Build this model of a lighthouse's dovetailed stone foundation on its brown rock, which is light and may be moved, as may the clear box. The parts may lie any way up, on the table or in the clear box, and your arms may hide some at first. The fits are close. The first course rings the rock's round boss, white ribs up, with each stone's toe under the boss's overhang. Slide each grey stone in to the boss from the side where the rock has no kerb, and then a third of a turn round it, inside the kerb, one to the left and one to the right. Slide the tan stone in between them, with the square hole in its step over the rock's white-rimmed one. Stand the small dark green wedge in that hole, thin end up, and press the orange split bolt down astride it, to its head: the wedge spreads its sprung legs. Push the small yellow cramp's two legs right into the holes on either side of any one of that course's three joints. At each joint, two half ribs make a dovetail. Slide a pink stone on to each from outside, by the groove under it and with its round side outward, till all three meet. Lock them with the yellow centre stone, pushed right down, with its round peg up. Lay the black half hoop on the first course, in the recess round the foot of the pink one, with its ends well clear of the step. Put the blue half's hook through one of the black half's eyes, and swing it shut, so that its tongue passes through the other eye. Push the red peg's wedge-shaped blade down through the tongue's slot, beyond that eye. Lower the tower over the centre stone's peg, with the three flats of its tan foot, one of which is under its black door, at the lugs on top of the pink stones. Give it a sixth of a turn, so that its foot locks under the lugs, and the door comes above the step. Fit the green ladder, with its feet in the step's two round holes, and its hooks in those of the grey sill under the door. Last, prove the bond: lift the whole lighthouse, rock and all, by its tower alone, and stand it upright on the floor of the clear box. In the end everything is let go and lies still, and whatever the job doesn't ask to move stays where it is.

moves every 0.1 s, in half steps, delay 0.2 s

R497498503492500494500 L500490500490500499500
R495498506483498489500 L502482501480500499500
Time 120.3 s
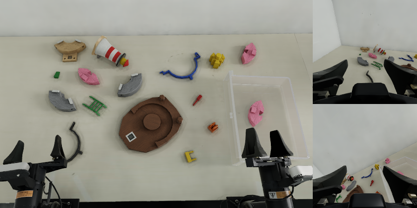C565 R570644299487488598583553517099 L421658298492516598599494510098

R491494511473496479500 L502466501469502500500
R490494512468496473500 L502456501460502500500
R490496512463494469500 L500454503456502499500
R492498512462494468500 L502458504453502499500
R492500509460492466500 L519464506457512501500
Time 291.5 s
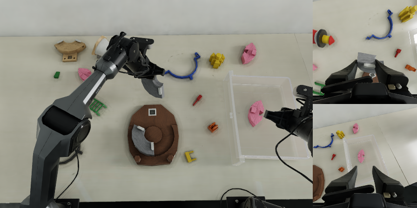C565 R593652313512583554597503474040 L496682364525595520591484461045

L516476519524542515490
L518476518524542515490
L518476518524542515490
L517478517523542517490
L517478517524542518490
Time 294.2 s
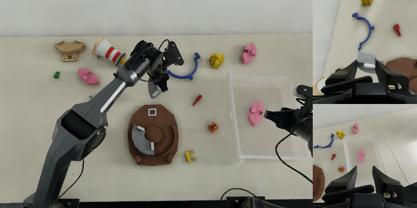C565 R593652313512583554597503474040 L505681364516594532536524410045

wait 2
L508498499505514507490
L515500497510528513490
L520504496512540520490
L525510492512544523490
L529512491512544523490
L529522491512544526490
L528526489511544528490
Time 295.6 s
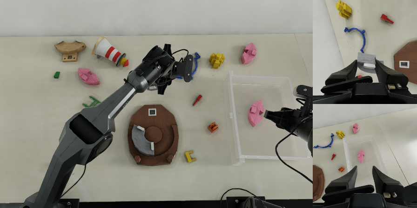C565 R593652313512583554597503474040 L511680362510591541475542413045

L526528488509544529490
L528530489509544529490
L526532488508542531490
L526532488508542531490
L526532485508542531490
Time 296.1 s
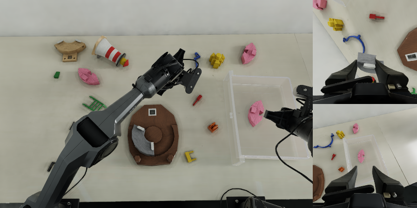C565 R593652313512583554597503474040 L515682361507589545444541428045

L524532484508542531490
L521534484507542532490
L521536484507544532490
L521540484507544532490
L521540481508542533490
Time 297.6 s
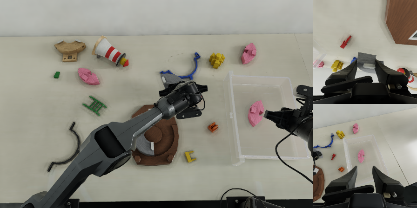C565 R593652313512583554597503474040 L521696354498585552401503490045

L496548489495504509490
L495548488495502509490
L496546489496502507490
L496544489496502507490
L496542489496502507490
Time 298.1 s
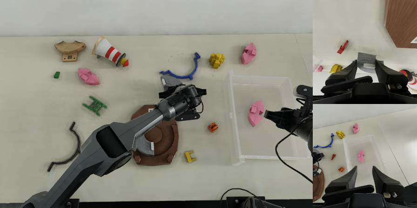C565 R593652313512583554597503474040 L521699354497585552400501492045

L496542489496502507490
L496538489496502507490
L496534489496500507490
L496530489496500507490
L496528489498500506490
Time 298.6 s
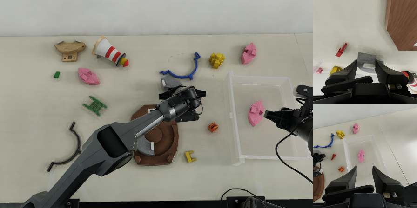C565 R593652313512583554597503474040 L521702354497585552400501493045

L495526490498500506514
L495526490496500505512
L495524490496500505507
L497522492
L495518493
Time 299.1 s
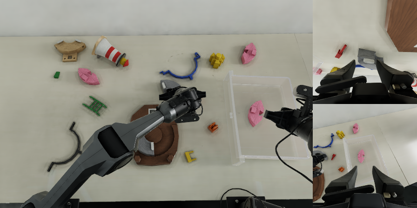C565 R593652313512583554597503474040 L520703353496585552400500493056

L497510495
L498504499
hold
hold
hold
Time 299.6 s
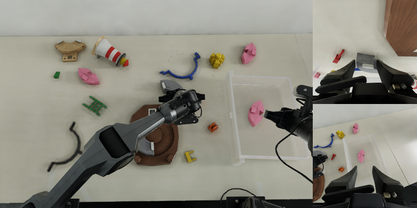C565 R593652313512583554597503474040 L520705352495586551400498493056

hold
hold
hold
hold
hold
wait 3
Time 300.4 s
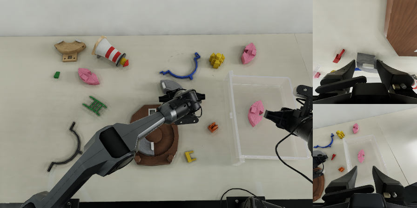C565 R593652313512583554597503474040 L520705353495586551400498493056

L499484489
L498468480
L487456484500494497500
L478446492498488493500
R486490522494490500500 L457440508499476486500
R475480545490480499500 L442440516497466482500
R476482540490482499500 L448456518499472486500
R467496545487478500508 L446460520499472486500
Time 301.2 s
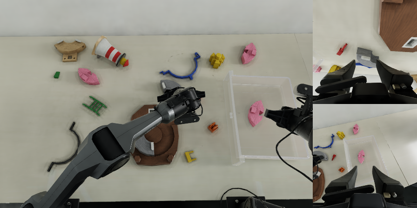C565 R592650316511583555597502477040 L517696351495586550401504484056

R457504553484472500508 L444462516499470486500
R456502557484470500500 L449462514499472486500
R451508558484470500507 L446458514497470485500
R445514558484468500507 L442458516497470485500
R443518557484470500500 L441462513497470485500
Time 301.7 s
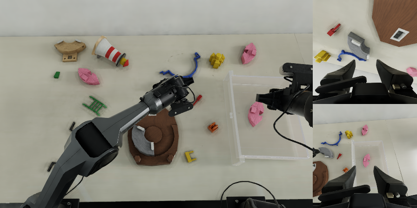C565 R585649328502587548600500494051 L507689355494587549407513466056

R440522554484468497507 L441464510500470484500
R436526553484468497506 L441464507500468484500
R432528552484468497500 L443462509500468484500
R430532548486470498506 L443462509500470482500
R428536544486470498506 L442464506499470483500
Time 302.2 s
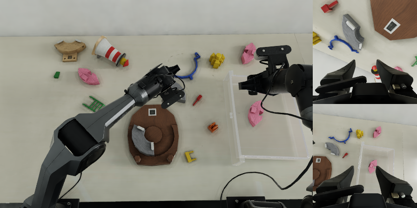C565 R574653341494591540599499516059 L497683357492588547418521447056

R427538543486470498500 L444466504499470483500
R447528525488478498500 L461474503500478487500
R445530521488478498500 L460474500500478487500
R438534523488476498500 L454474498500476487500
R428540528487472497500 L446470499500472484500
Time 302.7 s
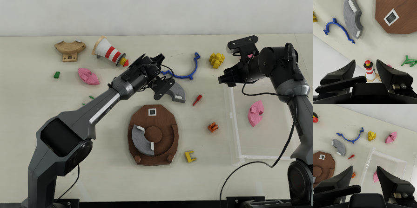C565 R562660350489594532594499533065 L488677359491588546430528434056

R445532519488478498500 L457474501502478488500
R444536513488478498500 L459474499502478488500
R437540512488478498500 L456474496502476486500
R428546517487474497500 L449472496500472484500
R443536509488480498500 L459476499500478487500
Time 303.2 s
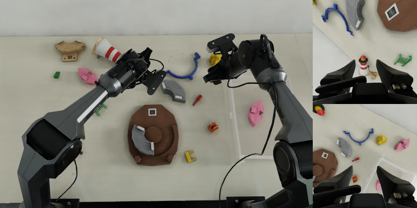C565 R550667356486596525588500547065 L480673358491589545444533424056

R444538504490480499500 L460476497503478487500
R439544503490478497500 L457476492502476486500
R430552506490476497500 L450474491503472484500
R443540502491480498500 L461476496503480487500
R444542497491482498500 L461476496503478487500
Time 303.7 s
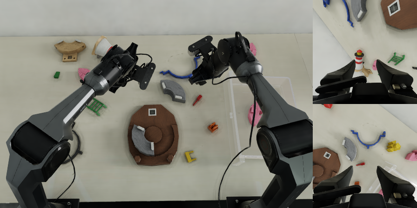C565 R538676359485597518580502559065 L472669358491589544460537416056

R440546499491480498500 L458476493503476484500
R432554500490478497500 L451474490503472481500
R432560497490478497500 L439470488504466480500
R436564492491478498500 L434466485505460478500
R458542491493486499500 L429464481505456475500
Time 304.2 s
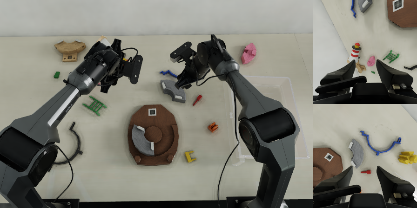C565 R526686360485598511572504569065 L463665356491590543479540411056

R475522495496492499500 L429464479506456474500
R488504498 L428468473506456474500
R491498498 L430470472506456474500
R493500496 L434472470508456475500
R493500496 L435472471508456475500
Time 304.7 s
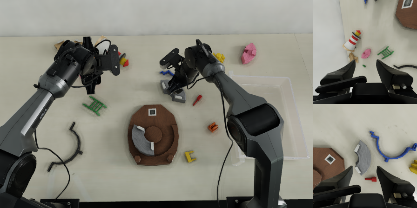C565 R522691359485599507568505573065 L449659352491590543513543411056

R495500496 L438474468508456475500
R498502496 L439476466509456474500
R498504496 L442478463509456474500
R500502497 L445478463511456475500
L446480462511456475500
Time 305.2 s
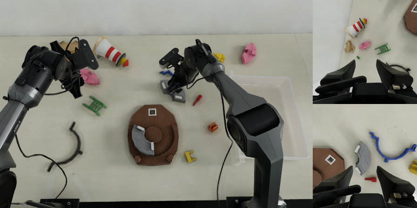C565 R521691360485599507568505574065 L436654346491590543546542422056

L447482460511454475500
L449484459511454475500
L451484458511456475500
L455486457511456475500
L457488455514456475500
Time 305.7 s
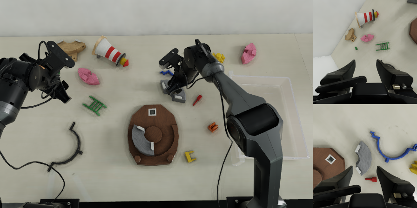C565 R521691359485599507567505574065 L426651338491589545573537443056

L460490455514456475500
L461492456514456475500
L464494456512456476500
L465496455514456478500
L466498453515456476500
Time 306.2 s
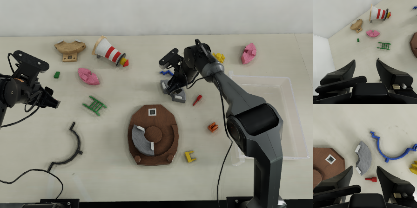C565 R521691359485599507567505574065 L416649328490587547593525473056

L469500453515456476500
L472502455515456476500
L475502458514458478500
L482502472511470483500
L487502476512474486500
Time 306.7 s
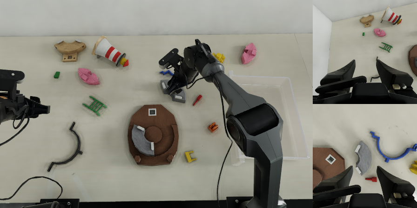C565 R521691359485599507567505574065 L411649319488586550599513501056

L488504477512476486500
L490504478512478489500
L490504484511480491500
L492504488509484492500
L492506488509486492500
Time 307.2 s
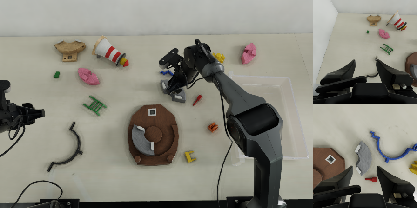C565 R521691359485599507567505574065 L408650315487585552598505517056

L493506486509486492500
L495508488509486492500
L495506493507488495500
L497502497507492498500
L497498500506496500500
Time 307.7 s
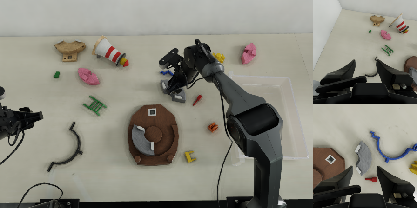C565 R521691359485599507567505574065 L407652312486584553597500526056

L497496500
L497496500
L497496500
hold
hold
hold
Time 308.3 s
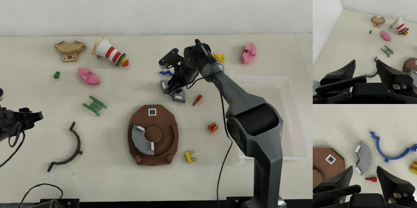C565 R521691359485599507567505574065 L407652312486583554596499527056

hold
hold
R494518508502498501500
R490532512
R487536518500498503500
R486534517
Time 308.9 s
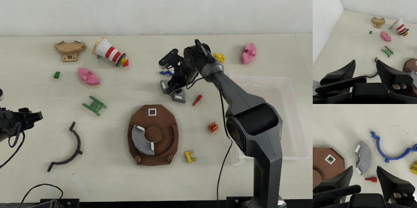C565 R521694360485599506567506574065 L407652312485583554596499527056

R488528514
R491522511
R492518509
R494512508
R493514505
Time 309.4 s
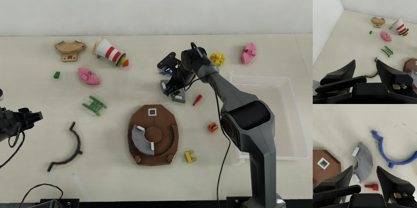C565 R519699361484599505566506575065 L407652312485583554596499527056

R493516505
R493518505
R493518505
R496512505
R497506503
